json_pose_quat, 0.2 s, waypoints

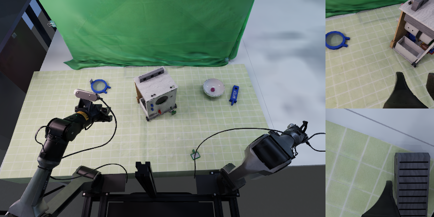R 145 -554 64, 8 -20 -98, -91 -42 1, 62. L 226 223 288, 69 -25 -68, -31 -95 3, 32. Camera -136 -10 934, 49 0 -87, 1 -100 0
{"right": {"position": [0.145, -0.554, 0.064], "rotation": [0.065, 0.838, -0.534, 0.089], "gripper": 0.062}, "left": {"position": [0.226, 0.223, 0.288], "rotation": [0.079, 0.906, -0.139, 0.392], "gripper": 0.032}}

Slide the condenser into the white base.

{"right": {"position": [0.147, -0.560, 0.050], "rotation": [0.062, 0.838, -0.535, 0.093], "gripper": 0.063}}
